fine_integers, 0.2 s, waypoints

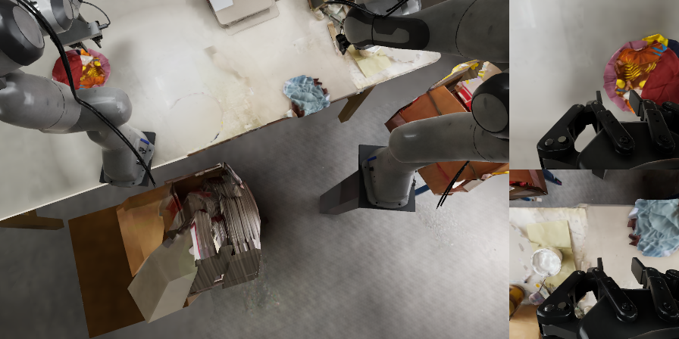R 351 -282 192, 0 -1 -100, -45 89 -1, 46. L 323 616 136, 0 0 -100, -43 90 0, 45. Camera -304 -10 1147, 22 1 -98, 8 -100 0
35070,-28182,19187,7254,-30499,207,4555,32321,61613,13641,6990,-30593,-20,4470

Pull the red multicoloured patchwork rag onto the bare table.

35347,-27528,19307,7103,-30548,51,4528,32321,61612,13641,6972,-30599,-24,4458
